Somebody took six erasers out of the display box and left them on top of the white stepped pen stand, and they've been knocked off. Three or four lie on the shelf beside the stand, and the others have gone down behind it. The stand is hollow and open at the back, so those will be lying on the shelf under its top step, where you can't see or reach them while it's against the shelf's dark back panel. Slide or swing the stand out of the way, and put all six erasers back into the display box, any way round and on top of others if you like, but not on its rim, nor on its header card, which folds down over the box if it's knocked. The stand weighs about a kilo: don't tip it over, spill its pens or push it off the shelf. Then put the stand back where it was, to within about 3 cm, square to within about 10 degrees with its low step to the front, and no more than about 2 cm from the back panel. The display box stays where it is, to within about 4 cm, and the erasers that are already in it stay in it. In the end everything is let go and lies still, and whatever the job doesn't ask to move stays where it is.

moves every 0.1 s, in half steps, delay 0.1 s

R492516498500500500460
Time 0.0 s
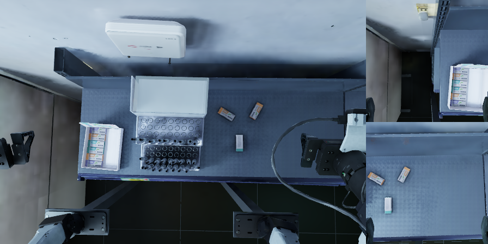C586 R577647254501586551600499500098 L400650259498589546600503499098

R484530497500500500460
R468552491500500500472
R457558484502500500490
R451572478502502500495
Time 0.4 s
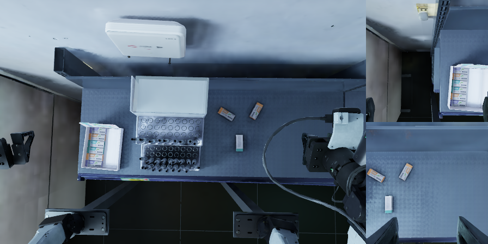C586 R572657253499588548600500503050 L400650259498589546600503499098

R449582478
R445594478500508500500
R445600478498510500500
R445606478498510500500
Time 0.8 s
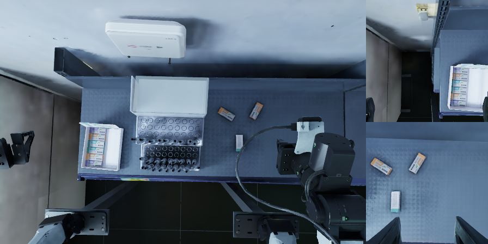C586 R563671251498588548600500506049 L400650259498589546600503499098

R445610478500510500500
R445610478500512502500
R445610478500512502500
R449606482500512500500
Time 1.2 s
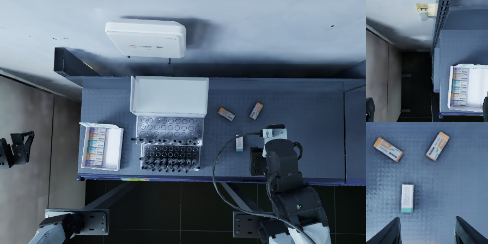C586 R552692247497589546600500507049 L400650259498589546600503499098

R451606484500512500500
R470588493498512500500
R488568501498512498500
R498532506502510498500
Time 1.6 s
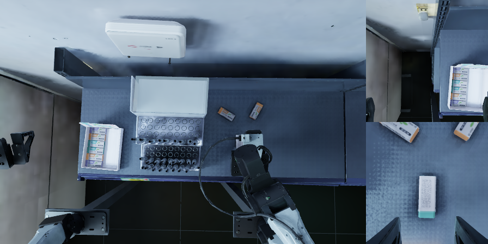C586 R544711245498589545600500505049 L400650259498589546600503499098

R500512504502508498500
hold
R500498504
R498498504
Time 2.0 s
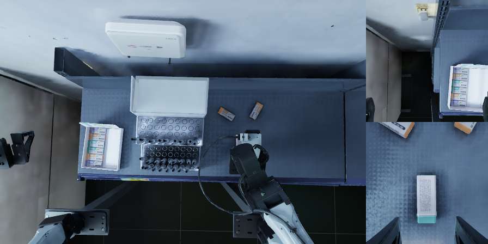C586 R544713245499589545600500502049 L400650259498589546600503499098

R498498504
hold
hold
hold
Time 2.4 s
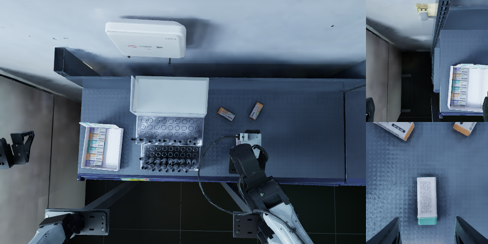C586 R544712246500589546600500501049 L400650259498589546600503499098

hold
R500516508
R501534514
R505550514
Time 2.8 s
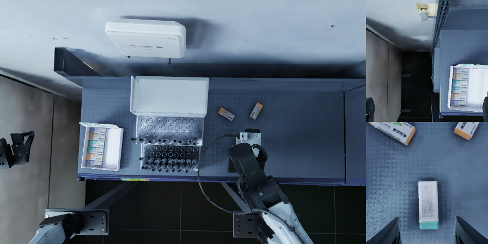C586 R543713247499588548600500501049 L400650259498589546600503499098

R509554512496496498500
R509544512496496498500
R506534508494496498500
R502520504496496500500
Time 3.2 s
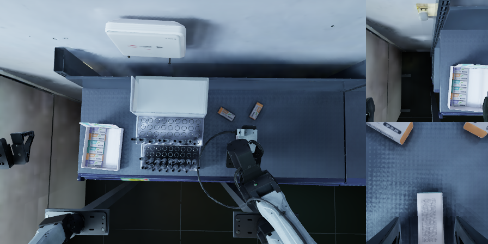C586 R543721250500588548600499501049 L400650259498589546600503499098

R504512498494496500500
R506512494492496500500
R506512492492496500500
R506512492492496500500
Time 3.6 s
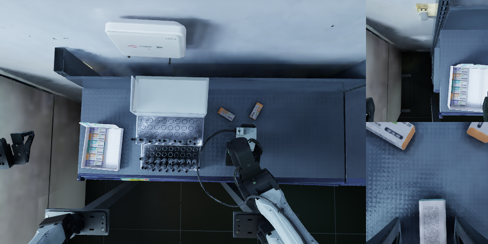C586 R543721251499587549600500501049 L400650259498589546600503499098

R506512492494496500500
R506512492494496500500
R506512492494498498500
R506512492492498498460
R506512492494498498460
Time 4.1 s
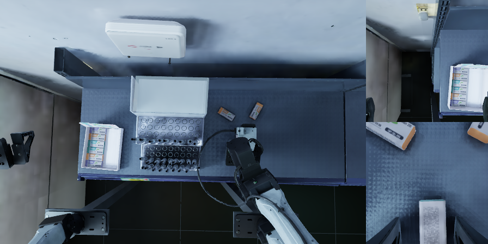C586 R542722252498587549600501502028 L400650259498589546600503499098

R508510492494498498472
R510508494496500498481
R508508492494500498481
R508510490494500498481
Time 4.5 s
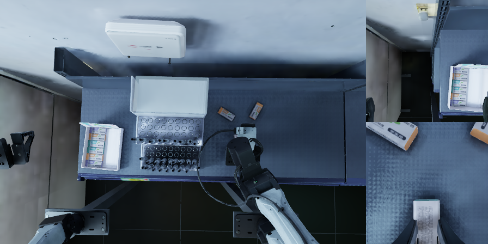C586 R542722252498587548600501503019 L400650259498589546600503499098

R507488488494500498490
R507468484494500498490
R499438468498498498490
R482410463506496502490
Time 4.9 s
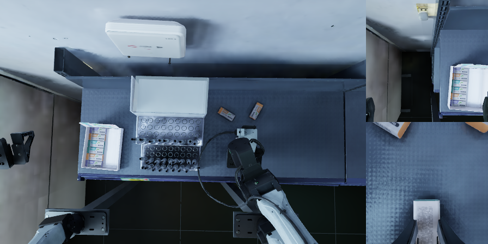C586 R545721245502591540600497503019 L400650259498589546600503499098

R460396454516496507490
R444394446525498511490
R443412436522502509490
R447424436523508511490
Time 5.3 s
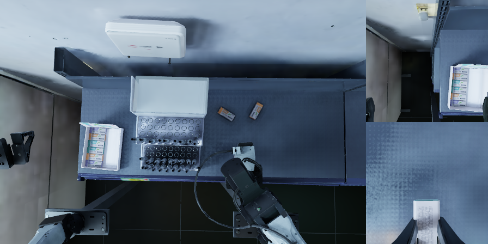C586 R540711233499592540599496512019 L400650259498589546600503499098

R443432444521512511490
R436436449521514515490
R410438454521514517490
R390444455519514517490
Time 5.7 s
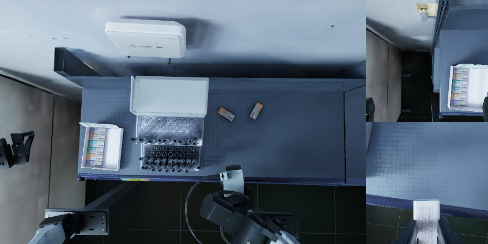C586 R529704218498590544598493518019 L400650259498589546600503499098

R364450466519514517490
R351458473517514517490
R339460485517510517490
R334464493515506517490
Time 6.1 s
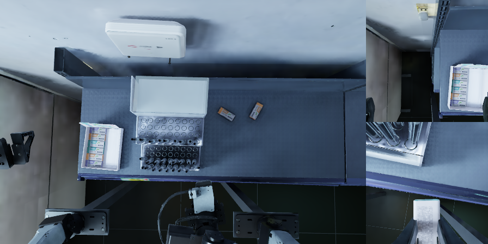C586 R510702211498588548598493518019 L400650259498589546600503499098

R332468503515502515490
R328470508513500515490
R331472517513496515490
R337476521513494513490
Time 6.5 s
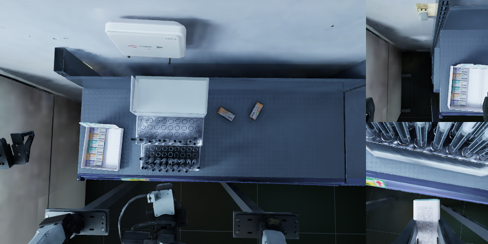C586 R483702211496586551598494518019 L400650259498589546600503499098

R349480533512492509490
R358482542512492507490
R368486558512492505490
R379490573512492505490
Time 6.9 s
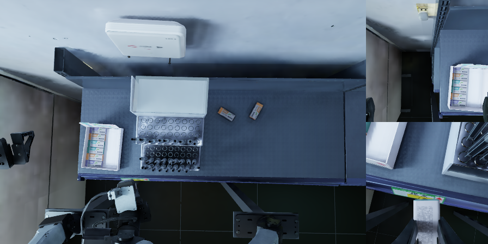C586 R458703214490584553598498522019 L400650259498589546600503499098

R398494591512492503490
R414498596512492501490
R436496591510492502490
R452496584508492502490
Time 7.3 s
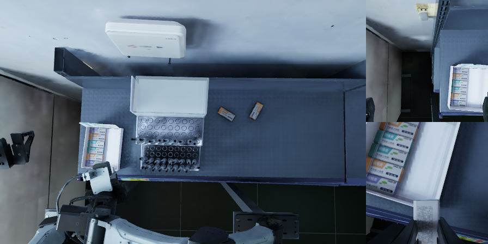C586 R441707227487583554597499524019 L400650259498589546600503499098

R467492566506494500490
R472488553506496502490
R479486529504496502490
R487484513
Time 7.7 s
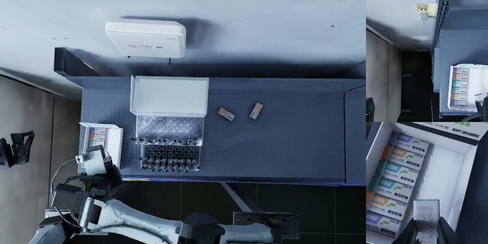C586 R437709238488582556597497526019 L400650259498589546600503499098

R488480507
R490480504
R490480504502500506490
R490482504
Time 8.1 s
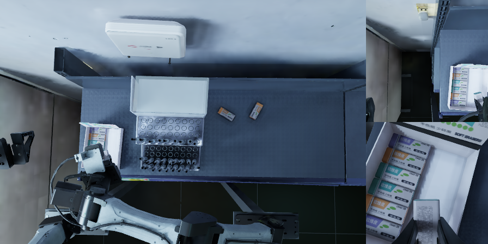C586 R437709238488582556596496527019 L400650259498589546600503499098

R490484504
R494488504
R498496502
hold
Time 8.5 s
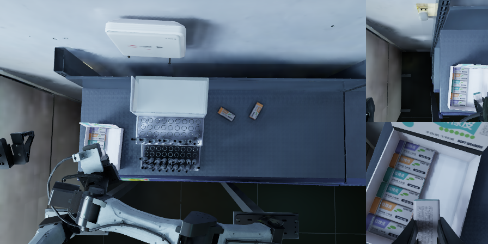C586 R435707239486581557596498527019 L400650259498589546600503499098

hold
R500514504
R500526508
R502542508
R510560506498502494490
R512560499498502492490
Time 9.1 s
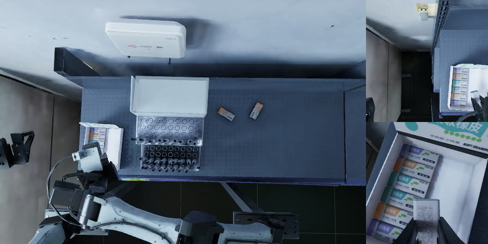C586 R434709240483580557596501527019 L400650259498589546600503499098

R510554498498500494490
R510540498
R512528497
R510520498500500496514
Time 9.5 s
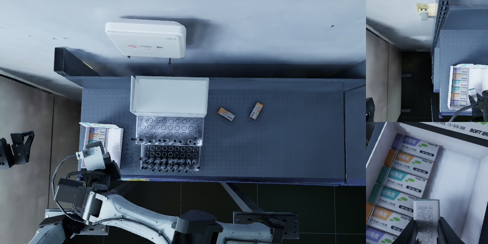C586 R434714240484581557596500526019 L400650259498589546600503499098

R510518498500500496512
R510516498500500496510
R510514498
R508508498
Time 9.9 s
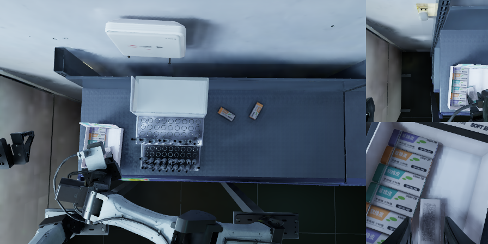C586 R435716240486581557596499526031 L400650259498589546600503499098

hold
hold
R498494500
R498494500
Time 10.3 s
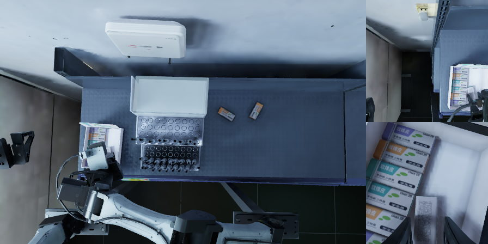C586 R436717240486581557596498526031 L400650259498589546600503499098

R498494500
R498494500
R498494500
R498494500
R498494500
R498494500
R498494500
R498494500
R498494500
R498494500
R498494500
R498496500
R498494502
R498494500
R498496500
R498496500
R498496502
R498496500
R498496500
R500496500
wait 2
R500468500
R500438500
R509412472498496502500
R522402443498490504500
R536422418498486502500
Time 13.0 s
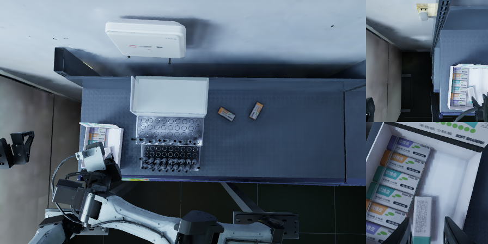C586 R437709239487581557596497526031 L400650259498589546600503499098

R545448392496482500500
R557486393494480496518
R570510407494482494518
R587516428494486494509
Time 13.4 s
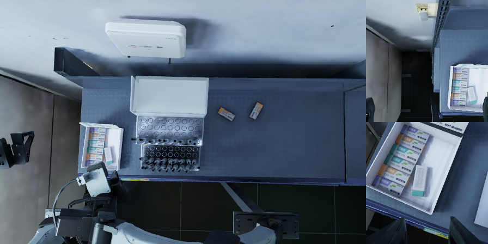C586 R446697223480581555593498537048 L400650259498589546600503499098

R595510438492484496500
R604506449492482496500
R608506455492480494500
R618512463492478492500
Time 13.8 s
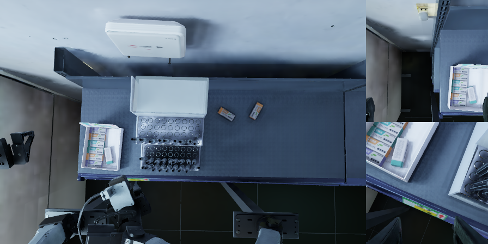C586 R462695217476581553591500542048 L400650259498589546600503499098

R625516466492476492500
R633518472492474490500
R637518478492474490500
R638520488492472490500
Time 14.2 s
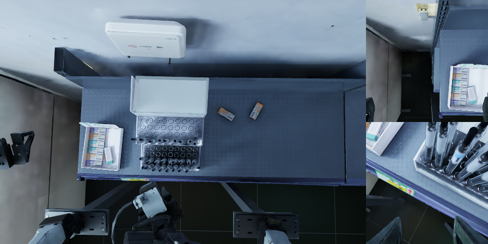C586 R484693213471582549586500552048 L400650259498589546600503499098

R638524498492474490500
R632526506492472490500
R626530508489470488500
R615534515489470484500
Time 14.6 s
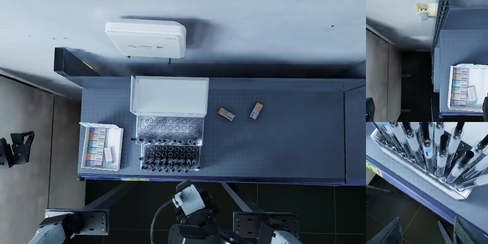C586 R507691217466582546582501557048 L400650259498589546600503499098

R601536518489466484500
R583540520489466486500
R567542519487464489500
R553542524485460489500
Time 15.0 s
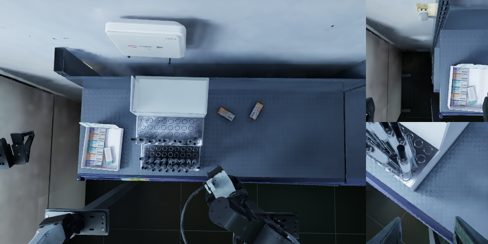C586 R522692225467583545580499560048 L400650259498589546600503499098

R545542530486460491500
R534542545486458493500
R523540559486456497500
R510534580488454501500
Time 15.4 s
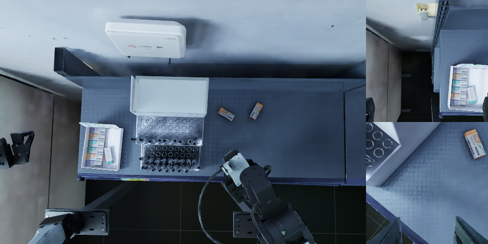C586 R534695235469586540576497565048 L400650259498589546600503499098

R502520596492456504500
R497518606496456506500
R497522612496458508500
R495536612496462508500
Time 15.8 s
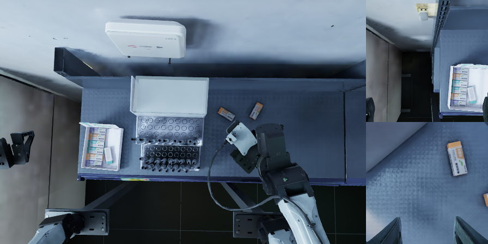C586 R539700253467589531566498575048 L400650259498589546600503499098

R493546612496464508500
R479558577496470508500
R468566545496478508500
R470548511494484508500
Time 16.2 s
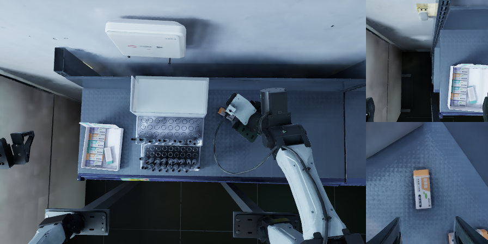C586 R540707272464590526554497584048 L400650259498589546600503499098

R478530497492490508500
R480518493492492510500
R480514493492494510500
R480514493492494510500
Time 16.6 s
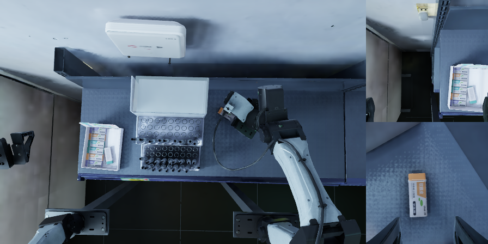C586 R540709273464590525553497585048 L400650259498589546600503499098

R480516493492494510500
R484514493494494508500
R488508495496496506500
R492504496
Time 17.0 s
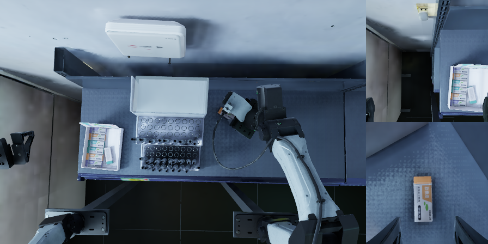C586 R538711272460589522551502586048 L400650259498589546600503499098

R496502498
hold
hold
hold
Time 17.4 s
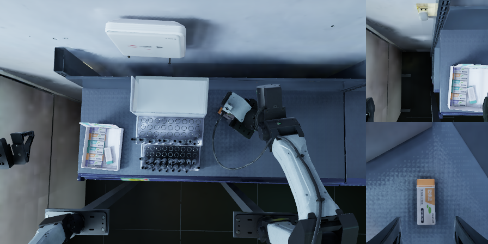C586 R537711272459589522551502586048 L400650259498589546600503499098

R494516502
R488530507
R486544505
R488552499494502498500
R494550492492504498500
